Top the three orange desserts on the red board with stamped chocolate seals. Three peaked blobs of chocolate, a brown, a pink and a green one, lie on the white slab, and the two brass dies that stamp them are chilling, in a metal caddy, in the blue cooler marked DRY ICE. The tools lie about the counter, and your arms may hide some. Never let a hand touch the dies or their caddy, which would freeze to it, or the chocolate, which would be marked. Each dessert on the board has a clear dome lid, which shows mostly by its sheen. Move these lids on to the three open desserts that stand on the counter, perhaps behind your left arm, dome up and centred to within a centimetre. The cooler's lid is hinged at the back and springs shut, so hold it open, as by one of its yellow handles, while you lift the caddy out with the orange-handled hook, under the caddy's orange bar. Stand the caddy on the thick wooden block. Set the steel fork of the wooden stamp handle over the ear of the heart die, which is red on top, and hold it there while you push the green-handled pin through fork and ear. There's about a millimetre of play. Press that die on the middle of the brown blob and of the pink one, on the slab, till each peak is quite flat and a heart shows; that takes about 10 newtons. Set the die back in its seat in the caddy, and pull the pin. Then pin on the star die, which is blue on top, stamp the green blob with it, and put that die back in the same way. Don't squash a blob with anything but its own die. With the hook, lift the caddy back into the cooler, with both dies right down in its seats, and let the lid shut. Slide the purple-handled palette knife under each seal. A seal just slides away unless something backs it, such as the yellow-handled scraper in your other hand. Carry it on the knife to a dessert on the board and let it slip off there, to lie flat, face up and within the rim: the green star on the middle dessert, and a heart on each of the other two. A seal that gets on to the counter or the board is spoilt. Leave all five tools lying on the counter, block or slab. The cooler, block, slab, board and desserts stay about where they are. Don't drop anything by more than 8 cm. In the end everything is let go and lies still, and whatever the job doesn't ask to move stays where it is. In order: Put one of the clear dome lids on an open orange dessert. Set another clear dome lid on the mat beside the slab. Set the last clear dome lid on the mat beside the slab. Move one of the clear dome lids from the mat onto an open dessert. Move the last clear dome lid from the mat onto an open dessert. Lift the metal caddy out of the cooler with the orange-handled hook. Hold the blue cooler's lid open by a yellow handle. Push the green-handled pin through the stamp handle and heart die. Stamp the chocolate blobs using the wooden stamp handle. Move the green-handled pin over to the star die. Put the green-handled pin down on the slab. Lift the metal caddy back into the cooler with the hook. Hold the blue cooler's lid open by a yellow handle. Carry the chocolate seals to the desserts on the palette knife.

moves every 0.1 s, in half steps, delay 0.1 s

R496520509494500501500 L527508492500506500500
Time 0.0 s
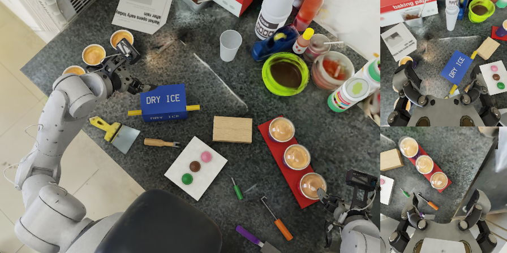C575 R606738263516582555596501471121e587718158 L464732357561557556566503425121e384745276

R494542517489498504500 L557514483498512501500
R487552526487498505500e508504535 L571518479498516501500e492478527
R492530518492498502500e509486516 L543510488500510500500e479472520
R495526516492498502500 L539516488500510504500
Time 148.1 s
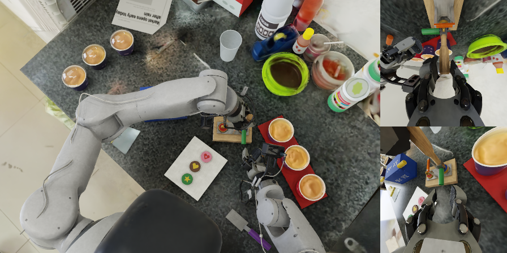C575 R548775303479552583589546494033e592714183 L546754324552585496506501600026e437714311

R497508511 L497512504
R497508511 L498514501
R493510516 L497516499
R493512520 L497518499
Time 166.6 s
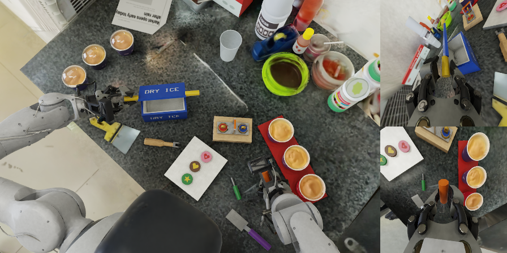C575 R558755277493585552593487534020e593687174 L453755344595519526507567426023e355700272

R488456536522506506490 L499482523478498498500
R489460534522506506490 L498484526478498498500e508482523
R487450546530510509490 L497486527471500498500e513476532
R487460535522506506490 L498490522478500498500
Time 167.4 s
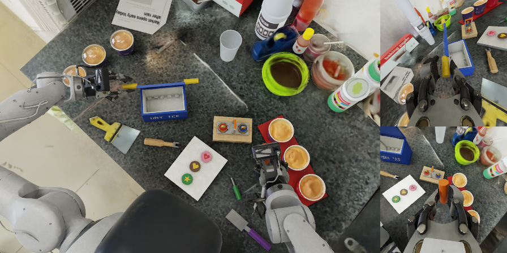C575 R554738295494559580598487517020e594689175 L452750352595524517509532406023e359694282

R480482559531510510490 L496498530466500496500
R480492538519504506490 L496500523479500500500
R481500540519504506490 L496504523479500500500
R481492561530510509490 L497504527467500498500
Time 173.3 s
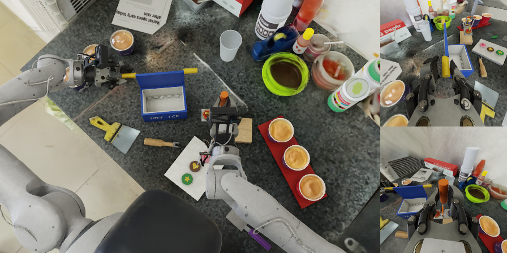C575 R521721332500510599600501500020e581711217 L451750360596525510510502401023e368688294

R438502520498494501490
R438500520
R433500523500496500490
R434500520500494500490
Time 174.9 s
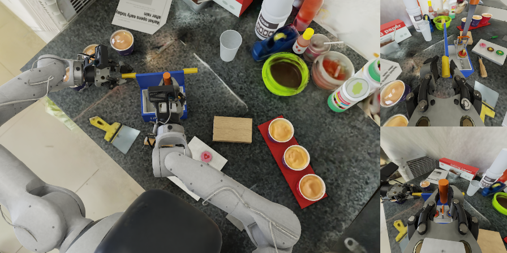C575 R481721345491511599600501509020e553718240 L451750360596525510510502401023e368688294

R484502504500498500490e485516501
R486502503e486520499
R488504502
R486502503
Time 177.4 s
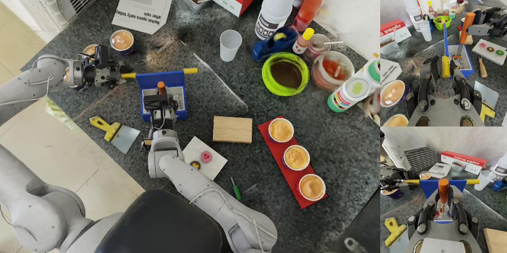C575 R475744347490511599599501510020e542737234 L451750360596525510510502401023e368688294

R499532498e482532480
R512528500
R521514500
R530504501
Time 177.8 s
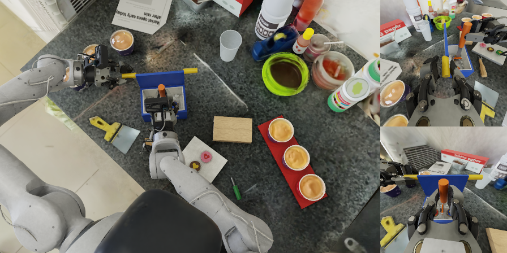C575 R476748347490511599599501510020e541741231 L451750360596525510510502401023e368688294

R530504501
R519488501e507506492
R509474500e501504497
R499456498
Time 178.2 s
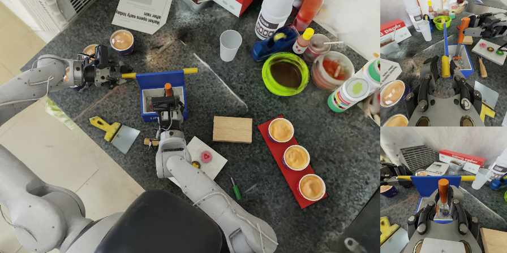C575 R481746348490511599600500510020e543741230 L451750360596525510510502401023e368688294

R499442498
R500456500
R500484500
R500504500
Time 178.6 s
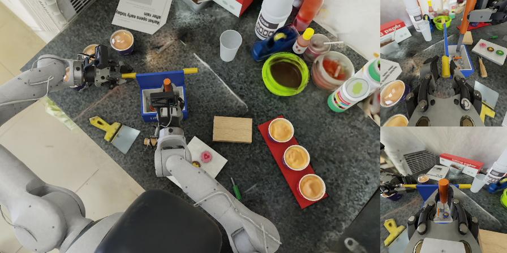C575 R480738347490510599599501510020e545739231 L451750360596525510510502401023e368688294

R500506500
R500504500
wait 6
R515478485495498498490
R528456471488498495490
R528446476493498495490
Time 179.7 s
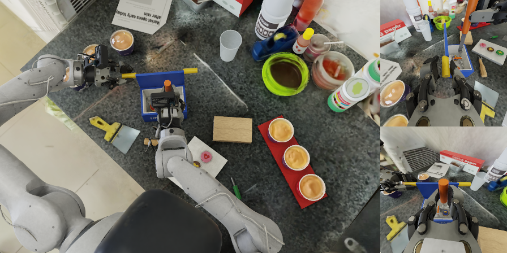C575 R482737345489516598599501511020e547738231 L451750360596525510510502401023e368688294

R535472467490496494490e541488484
R547498453484496493490e552498469
R558506448480496493490
R535500469488496495490
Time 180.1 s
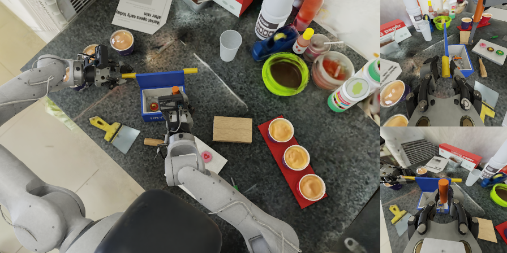C575 R489734337487527595599497514020e557734229 L451750360596525510510502401023e368688294

R536494471491498496490
R544504455483496494490e540496469
R557502450482494492490e545494462
R538498470491498496490
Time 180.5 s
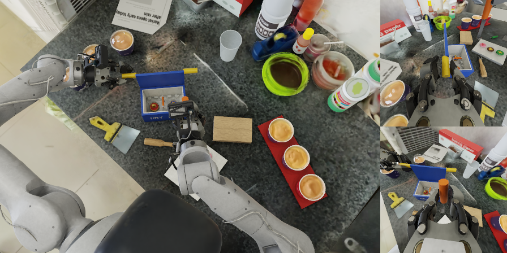C575 R497734329485538591598495518020e565731224 L451750360596525510510502401023e368688294

R537502468490498494490
R544504455483496494490
R557502450482496492490
R536496471490498494490
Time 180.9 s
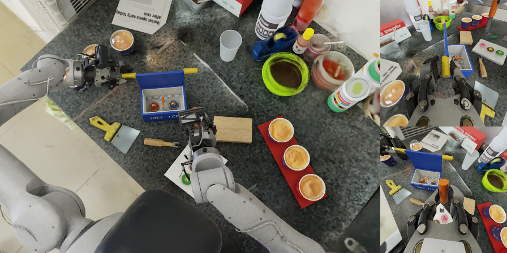C575 R504736320484549585597493522020e572728219 L451750360596525510510502401023e367688293

R536502471490498494490 L500500484510500501500
R542512456484496493490e525494466 L501500470520500503500
R557514450482496492490e530492459 L505494463521500500500
R534508470489498497490 L505490479512500498500
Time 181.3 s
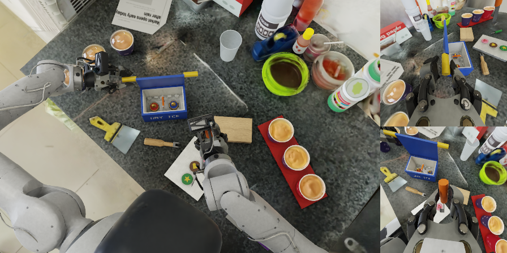C575 R512738312484559579596490526020e578725213 L451751356596527513510511401023e364690289

R536514474491500496490 L504490486514500497500
R540526460485496494490 L504494486521500500500
R551530451482496492490 L505496479523500501500
R535516472490500494490 L505494488513500499500
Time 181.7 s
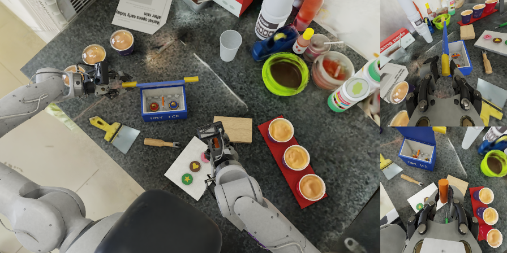C575 R519742304484568572595490530020e582724207 L451751353595526516510524403023e360693283

R533518473491500496490 L505496488513500499500
R538528461487496493490 L504500486522500502500
R547536453484496493490e525478454 L503502480523502501500
R530522472489498497490e519478472 L502498487513500499500
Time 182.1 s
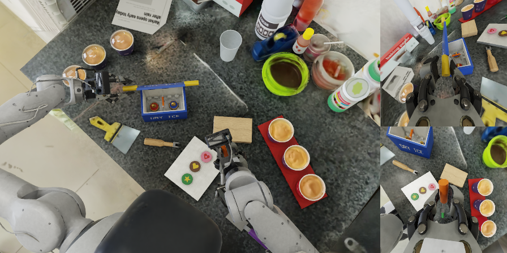C575 R526748297485575565594489534020e585722200 L452751350595525519509537408023e357696279

R535520472490500494490 L502502487513500499500
R541528462487498493490 L502504487521500500500
R547538453483496494490 L503508480522500502500
R530524472488498495490 L501504486512500500500
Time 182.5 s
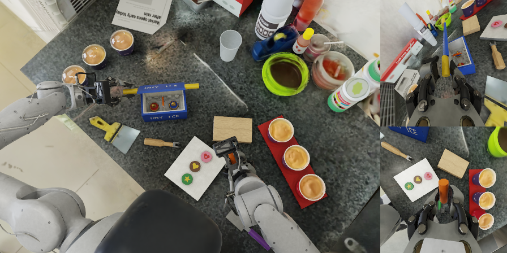C575 R533753290487581557592489537020e589718194 L452752348595522522509549413023e356698276

R531524469488500495490 L502506487512500500500
R539532458485496494490e513476465 L502508487522500502500
R549538452483496494490e515472460 L502512478522502502500
R533522473490500494490 L501506486512500500500
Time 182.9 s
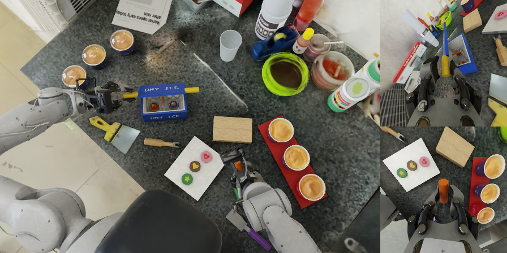C575 R540759282488587548591489541020e590716188 L452754345595521525508561421023e355699273

R533522473490500494490 L502508487512500500500
R538532461484496493490 L502510487521500500500
R546540452480496493490 L502514483522500502500
R529524470486498496490e505480484 L500508488512500500500
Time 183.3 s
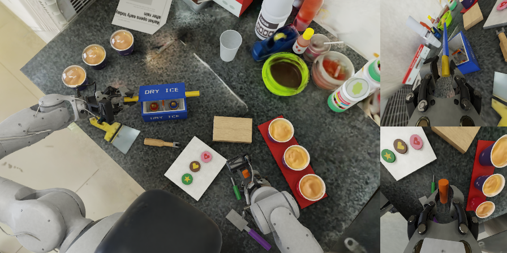C575 R547765275492591539589489544020e592713183 L452756343594518528507571430023e354699272

R530526472485498494490e506478494 L500508488514500501500
R538534465479494491490 L502512487524500503500
R539538463479496491490 L503516485520500503500e503492510
R535540465476496490490 L503518485522502502500e506488519
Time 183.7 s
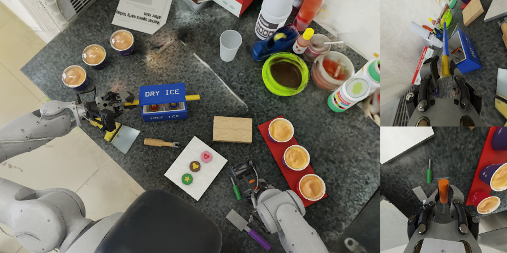C575 R553771268495596527587491549020e592711182 L452758341594515530506580440023e354700271

R538546461471494489490 L505522484530502504500
R525532475480494493490e503478519 L502520487520500503500
R523532476479494491490e505472525 L501518490520500503500
R536540466472492486490 L501520490530502504500
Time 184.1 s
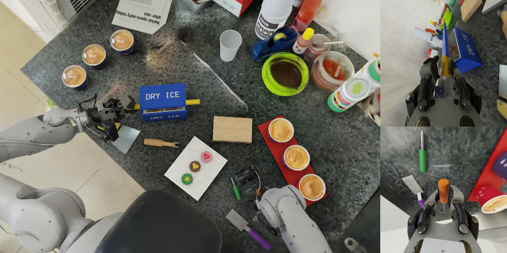C575 R560779261500600510584494553020e592709185 L453762338594511533505589455023e356698275

R524530478480494493490 L502518492518502504500
R513534486486496496490 L503520494520500503500e513504525
R515550482485496494490e498488529 L503522494532500501500e500544488
R507546484488498495490e500480525 L503528494534502504500
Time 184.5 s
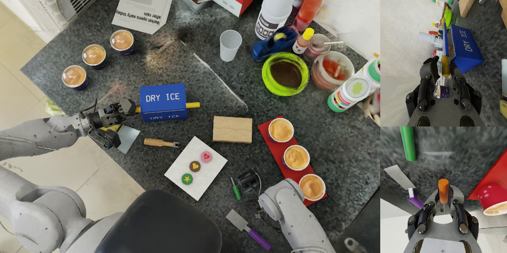C575 R564787257506600496582497557020e592708189 L453766336594507534502596473023e358699279

R507522496 L504522500535498501500
R502506504502500499525 L504510503520498498522e498550467
R500502500500500500525 L502502504504498498522e498526480
R499500498500500500521 L500494504502498499514
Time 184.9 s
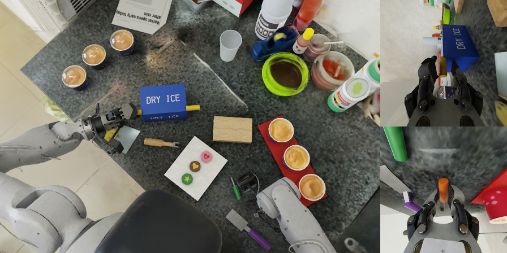C575 R565791256508599493582498558031e592706192 L453770335594503535501600491037e357710273

R499502498500500500506
hold
hold
hold
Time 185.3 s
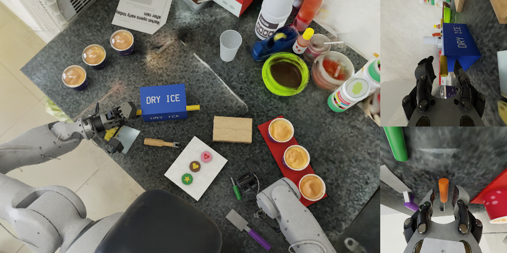C575 R565791256508599493582497558044e592706192 L453770336594502535501600491045e357709273

hold
L477500492487500509500
L452502483476498518500
R497470495505498504500e507462484 L452506474474502523500e478430476
R496442489509496509500e512446464 L454514466470500524500e466474421
R506440494510498506500 L455498481479496516500e469486423
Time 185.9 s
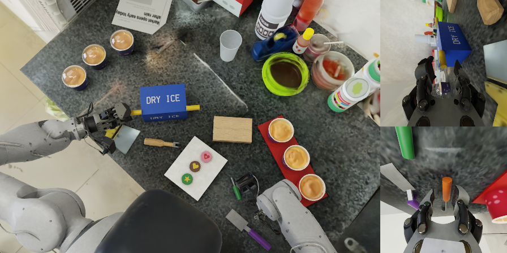C575 R564788254505600494581499559044e593703190 L446771333592519534489597476045e355697273

R500464484516496512500 L468492488481496515540
R493478474523492521500 L481498483474498519540
R494486464524494523500 L484494484474496519540
R496492463524496523500 L489494483474496519523
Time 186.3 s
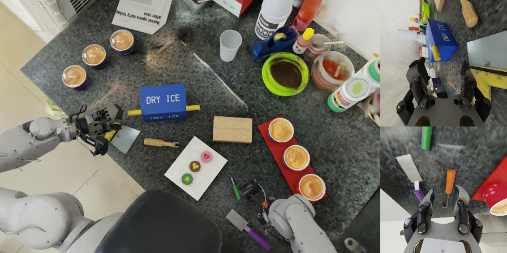C575 R563781251493599508578500563044e593699175 L439771329587538531477588458083e351694260

R492496461525496525500 L489494483475498521511
R494498460525496525500 L490496485473498522500
R496498459522496524500 L489498488473496522500
R494498460522496524500 L489500488474498519500
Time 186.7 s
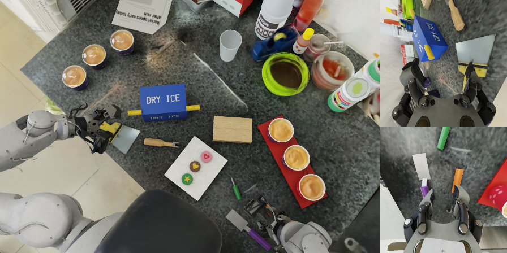C575 R560780245475593526573501568044e589700154 L437772325579557523465572440099e350691256

R494498460524496523500 L488504491474498519500e503482519
R493500458522494524500 L490510494473498522500e505484529
R493500458522496524500 L490514494473498522500
R497500461522496524500 L489514497473498522500
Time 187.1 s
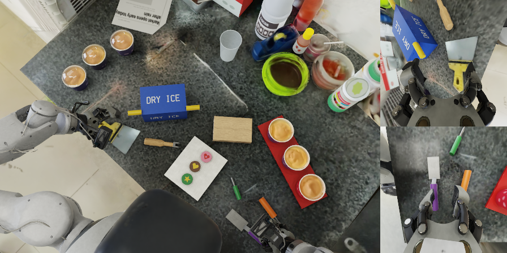C575 R557779238457581540569501573044e582699140 L434774322568572511457552426099e350689260

R496500459522496524500 L487516501473498522500
R498502462519496522500 L490516503476498518500
R499504473509498513500 L494510506485498510500
R503504489 L494512506486500512500
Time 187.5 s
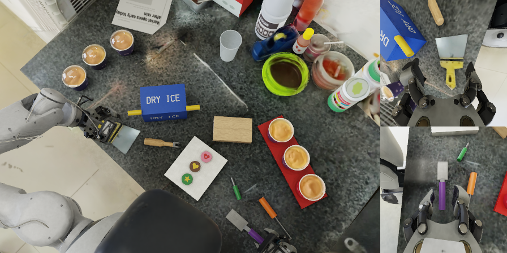C575 R556778231443566549565500576044e577698133 L431777322557582497452531418099e352689268

L490516503481498515500e518492545
L494512506484498513500e519490542
L494510501490500508500
L497508499491500505500
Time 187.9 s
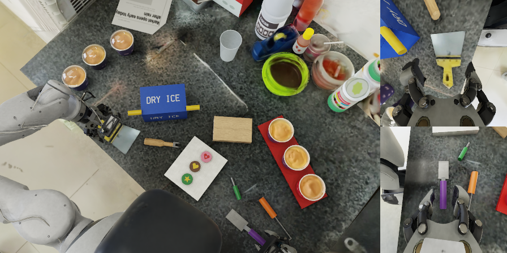C575 R556778230443565550565500576044e576698132 L429780322550586489451517415099e355688275

L496510500489500508500
L495510503489500508500
L495508503489498508500
L495510503489498508500
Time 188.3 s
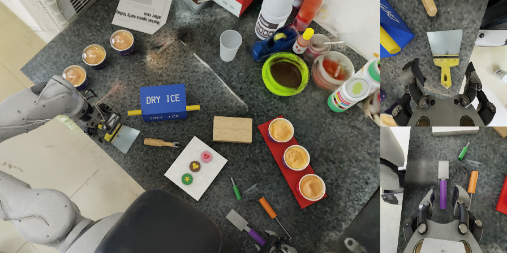C575 R556779230443565550565500576044e576698132 L428782322545587482451508413099e357688279

L499506503494500506500
Re505490504 L499504498
Re505490504 L498502496
hold
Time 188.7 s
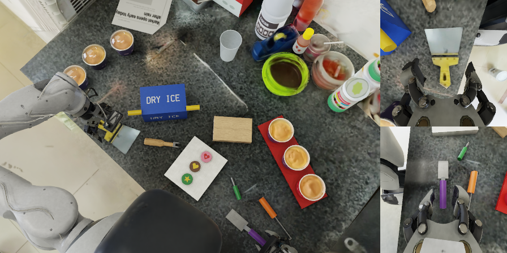C575 R556778230443565550566500575044e577697132 L427782322542588479451503413099e359687282

hold
hold
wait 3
R500514500 L502518499499500498493
R500528500 L500530500499500498493
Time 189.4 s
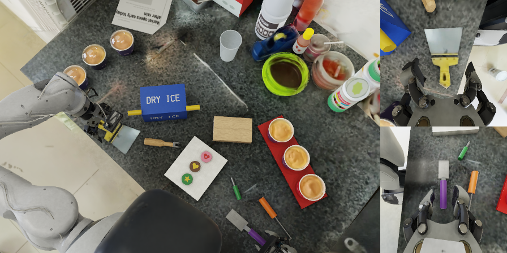C575 R556779230443565550566500575044e577697133 L428783322543588479451503413098e359687282

R497532495 L495534496498500501495
R495520496 L496520497
R496516497 L497516499
R499518498 L498516501
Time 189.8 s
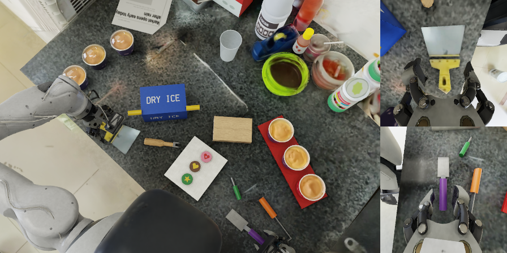C575 R556783230443565550566500575044e579698135 L428788322543588479451503413093e360688284

R498518496 L499516498
R498516496 L499514498
R498514496 L497512499
R499514498 L497512499
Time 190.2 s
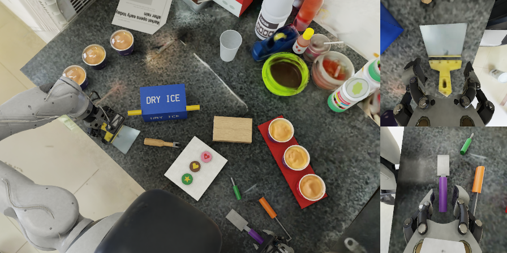C575 R556786230443565550566500575044e580698136 L428790322543588479451503413093e361689285

R499514498 L497512499
R498510496 L499510498
R498506496501500502460 L497506499500500500460
R499502498501500502460 L498504501500500500460
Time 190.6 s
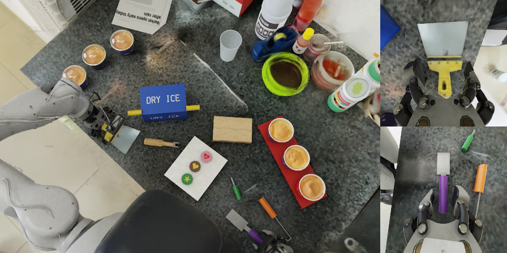C575 R556788230442565550566500575038e581699137 L428792322543588479451503413087e361690286

R501504497500500500468 L498502501501500502460
R499502498499500498479 L497502499501500502460
R499502498497500499479 L497502499500500500460
R501502497500500500479 L497502499500500500460
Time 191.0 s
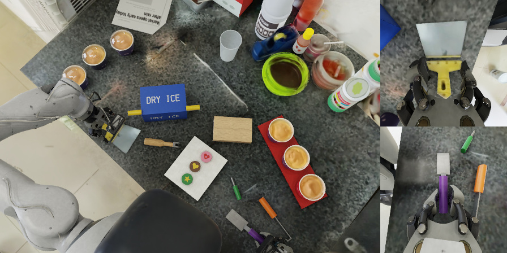C575 R556788230442564551566500575021e581699137 L428792322543588479451503413076e361690286

R501502497
hold
hold
hold
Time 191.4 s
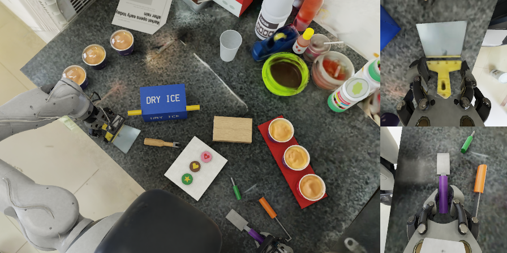C575 R556788230442564551566499575021e581699137 L428792322543588479451503413076e361689285

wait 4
L501480481
L504456461
L510440456
L525446459503502501490
L538456456504504503490
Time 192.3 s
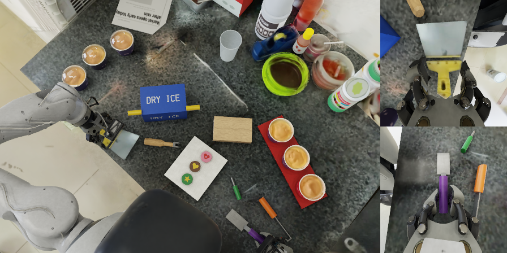C575 R556788230442564551566499575021e580699137 L428785314542588479451502413076e358686280

L545458453503508501490
R493478504 L547464453503508501490
R487454509497500499490 L553470455505508502490
R486434519 L555472454505508502490e507492512
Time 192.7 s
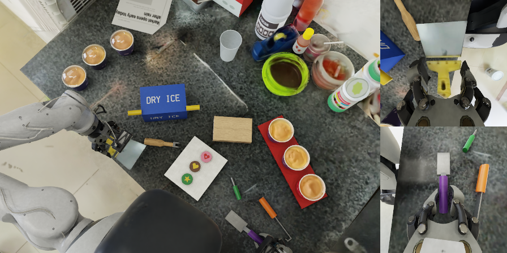C575 R555787229442565549566501575022e580698136 L436778305539590479448502415076e357684277

R471452534503500496490 L558474457504510503490e513498525
R456474545502500495490 L558480457503510505490
R442482548500498496490 L564480458505510504490
R440484549500496496490 L569484469505512504490
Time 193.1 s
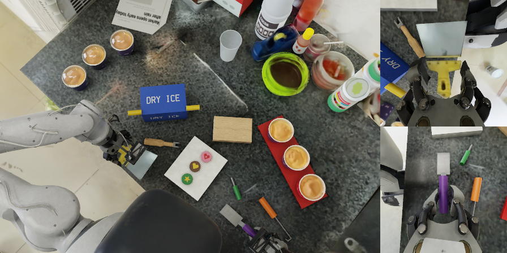C575 R548780235445568549567501574022e580698136 L447774296534592480444503417076e359686282

R438484550501496497490 L574486482505512504490
R438484550501498497490 L577486490506512503490
R437482548498496496490 L571500493505512502490
R440482544 L561512499504510503490
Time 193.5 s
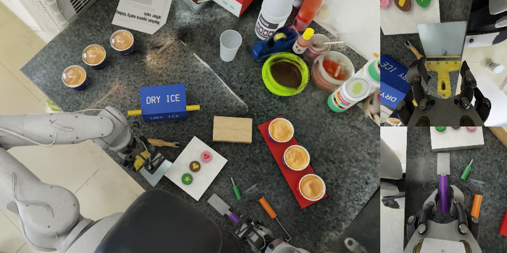C575 R537779244448571547567500574022e585700144 L461772292528594480438502422076e368694293

R448484542501496497490 L548514501504508503490
R460488531 L538510499503506501490
R470494524 L522516499
R480500518 L509522500
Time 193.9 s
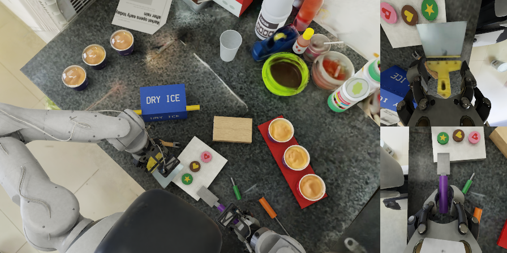C575 R529777250448572546566500575022e589703153 L470775292526595481434503425076e376701301

R484504513502500499490 L504522498
R488504511 L504518498
R487502509 L504514498
R489502508 L502512499
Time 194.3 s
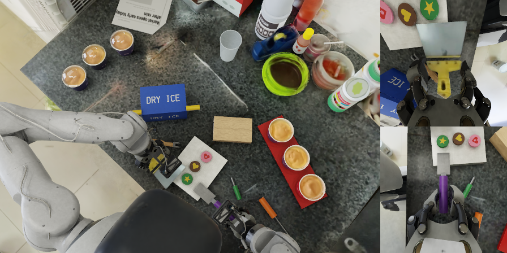C575 R526779253449573546566499575022e590704157 L470780292526595481434503425076e378703302

R490502508 L502510499
R493502508 L503510501
R493500508500500500490e500514509 L504510498
R493500508e499514507 L504508498
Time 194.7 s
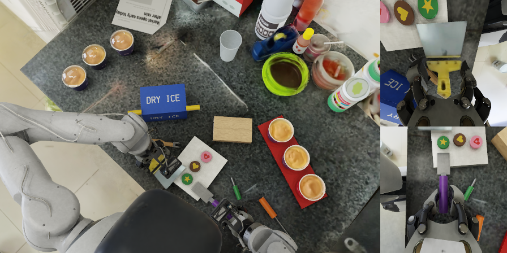C575 R525780253449573546566499575022e591705159 L470782292526595481434503425076e378704302

R494496506 L502504499
R497496504
R498496505
R498496505
